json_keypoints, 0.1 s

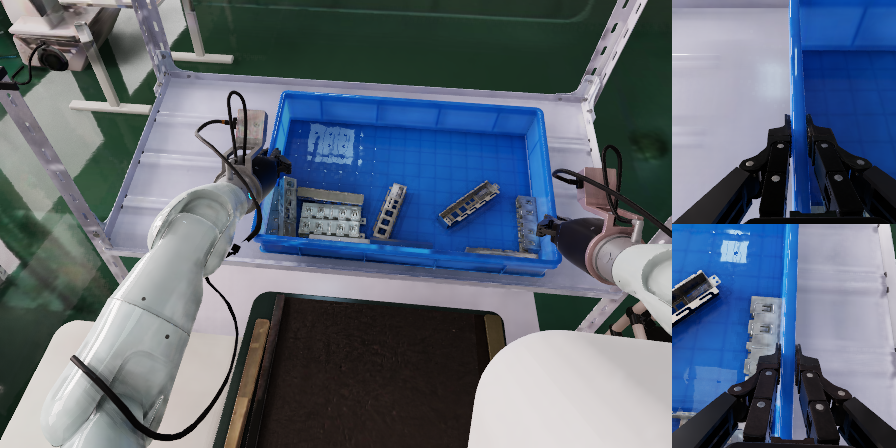R 722 -213 388, 78 4 -63, 5 -100 0, 11. L 807 311 402, 88 4 -47, 5 -100 0, 11. Camera 125 86 1062, 62 9 -78, 14 -99 0
{"right": {"points": [628.6, -217.2, 463.4, 721.0, -197.2, 388.0, 722.5, -228.1, 388.0]}, "left": {"points": [701.4, 306.2, 458.0, 808.0, 295.7, 401.8, 806.5, 326.8, 401.6]}}

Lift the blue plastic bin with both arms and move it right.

{"right": {"points": [628.8, -230.4, 452.2, 721.6, -215.8, 376.9, 722.6, -235.8, 376.8]}, "left": {"points": [700.3, 292.6, 444.1, 806.2, 287.4, 386.8, 805.3, 307.3, 386.9]}}
